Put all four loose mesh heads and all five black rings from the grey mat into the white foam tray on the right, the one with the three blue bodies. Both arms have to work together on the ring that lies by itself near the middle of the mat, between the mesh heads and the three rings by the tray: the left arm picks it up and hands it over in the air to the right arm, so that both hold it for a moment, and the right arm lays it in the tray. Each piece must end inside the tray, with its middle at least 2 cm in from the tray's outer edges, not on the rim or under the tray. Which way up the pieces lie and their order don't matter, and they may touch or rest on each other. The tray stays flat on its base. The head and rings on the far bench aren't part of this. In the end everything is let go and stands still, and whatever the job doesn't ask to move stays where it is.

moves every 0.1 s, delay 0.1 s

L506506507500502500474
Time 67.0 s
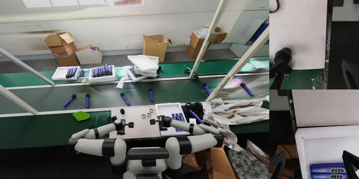C551 R552763354502600503499497600089e607677300 L461766347500600497501497400089e407679298

R500497504 L514511514501505500473
R500497504 L521516520501508499486
R500499502 L526519521500509499500
R500499502 L524518519500508499500e515515526
R500498502 L524516519500508499500e516513524
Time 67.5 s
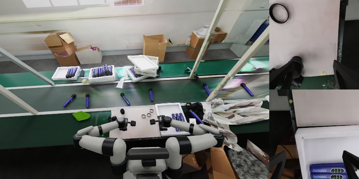C551 R552763354502600503499497600089e607677300 L468774357499600497492497400062e411685306

R500499502 L523515521501509499500
L524515524502509499500
L524515521501508499500
L517511511500505499500
L515509509500505499500
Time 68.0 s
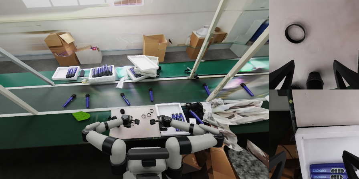C551 R552763354502600503499497600089e607677300 L476781366499600498481498402062e418692315

L514509511501505500500
L514509512501505500500
L515507508500504499500
L511506507500503499500
L510505506500503499500
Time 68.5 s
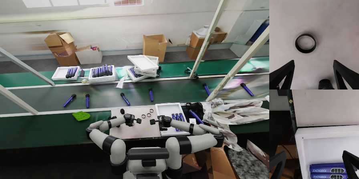C551 R552763354502600503499497600089e607677300 L480785372499600499475499403062e422695319

L508504504
L508504503500502499500
L507503503500503500500
L507503503
L507503503
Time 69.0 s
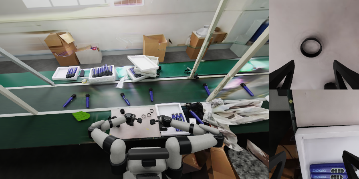C551 R552763354502600503499497600089e607677300 L482786374499600499473499404062e424697321

L507503503501502499500
L505502501
L504501500
L503500501
L504500501
L504500500
L503501500
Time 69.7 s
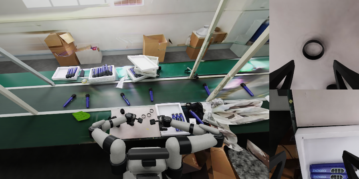C551 R552763354502600503499497600089e607677300 L483787374499600499472499404062e424698321

hold
hold
hold
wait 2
L499508501
L498515501
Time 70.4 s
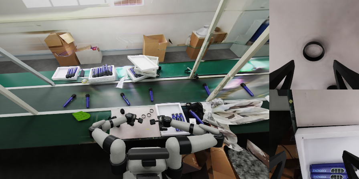C551 R552763354502600503499497600089e607677300 L483788374500600500471500404062e425699321

L497517499
L498514499
L500508500
L501507499
L501506500
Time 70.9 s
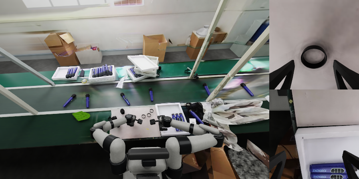C551 R552763354502600503499497600089e607677300 L482794374500600500471500404062e426702321

L500507500
L499506500
L500505500
L501505500
L501505500
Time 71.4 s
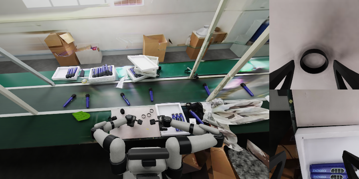C551 R552763354502600503499497600089e607677300 L482797374500600500471499404062e426703322

L500503500
hold
hold
hold
hold
R501500500500500500492 L500500500500500500469
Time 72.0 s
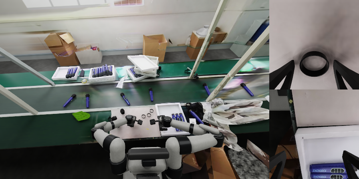C551 R552763354502600503499497600089e607677300 L482798374500600499471499404062e427704322

R500500500500500500492 L500500500499500500469
L500500500499500500482
L500500499500500500492
L500500499500500500492
L499500498499500500492
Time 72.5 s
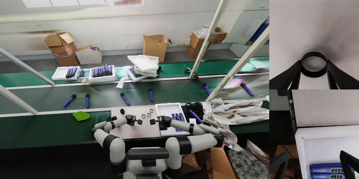C551 R552763354502600503499497600081e607677300 L482797375500600500471500404040e426703321

R498501501497501504500 L499491499
R496501503495503509500 L501482499
R496502504493505513500 L507477499502501494490
R498505501491505514500 L508478500505501487490
R497505504491505515500e500497499 L509482499507501484490
R496504504490506515500e499498501 L509486495506501484490
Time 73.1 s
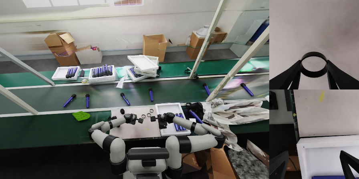C551 R548763356479597490504511599081e608678299 L488787376515599506469511405040e421701318

R495501507492506515500 L514487493505502483490
R490499508493505516500 L515486495505502482490
R491504503490505516500 L514486496506502482490
R493505502489505516500 L514488494505502483490
R490503504490504517500 L515489494505502483490
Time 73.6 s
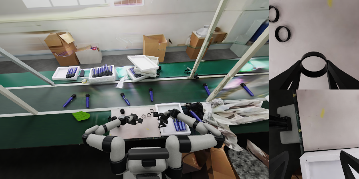C551 R546764359452586480509527596081e609681300 L497780374545588515471530409040e414702310

R491502505491504517500 L516487496505502483490
R491503504491504516500 L516487495505502483490
R490503503491504516500 L516488495505502483490
R490501504491504516500 L517489495505501483490
R490501504491505516500 L516489496505501484490
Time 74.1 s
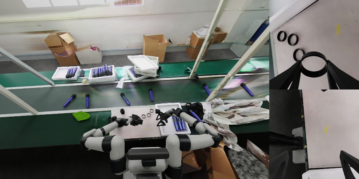C551 R542764362429565473507544590081e608688303 L507773372571567521479548415040e412706306

R490502504491505516500 L516489496505502484490
R490502504491504516500 L515490497505502483490
R490501504491504516500 L515491497505501483490
R490501505491504516500 L519489496506502483490
R491501505491504517500 L520488496506502483490
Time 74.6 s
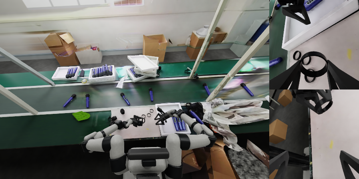C551 R539765365413540472500559581081e607697305 L515766370588541523492561421040e413713304

R491501505491504517500 L519488497506502483490
R493501502495503510500 L512494497503501490490
R493500503496502509500 L510495498502501491490
R494499505495503510500 L511492499503501490490
R494498506495503511500 L512493499503501489490
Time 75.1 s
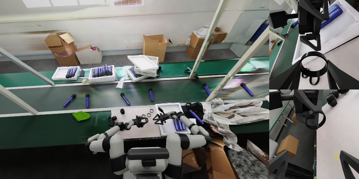C551 R536765368405517475492567574081e604706307 L522762369596518523505568427040e417722304

R495501500497501506500 L508496498502501494490
R496500501498501505500 L505497500502500495490
R496498503498502506500 L505496500502500494490
R496498503498502506500 L506497500502500494490
R497500501497501505500 L506497499502500496490
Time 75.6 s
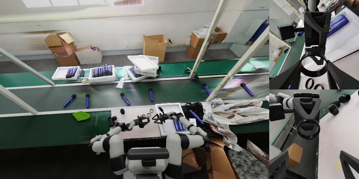C551 R535765368403508477489569571081e603710307 L525760368597508522510569429040e420726304

R497500501497501505500 L505496500502500496490
R497499502498501505500 L504496500501500495490
R497499502498501505500 L504498500501500495490
R497499501498501504500 L503499500501500497490
R498499501 L502499500
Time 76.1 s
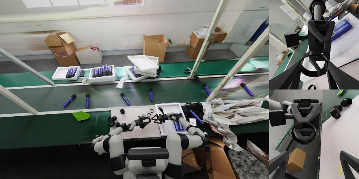C551 R534765369402501478486571569081e602712308 L528759368598502522514570430040e422729304

hold
R499498501
hold
hold
hold
hold
